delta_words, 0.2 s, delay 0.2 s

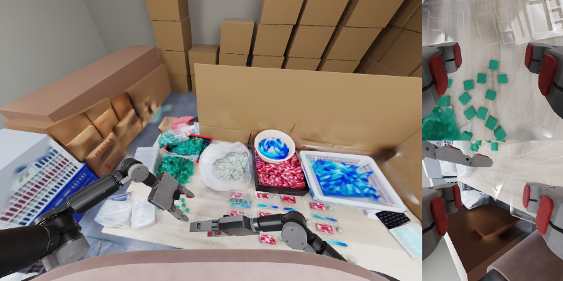R -44 783 155, -78 62 5, 62 79 -5, 106. L -122 844 279, 46 88 -8, -19 1 -98, 106. Base. Camera 901, 0 73 69, 100 -1 0

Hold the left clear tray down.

R right 0 L down 1 near 1 tipaway 0 close 39 B500500500
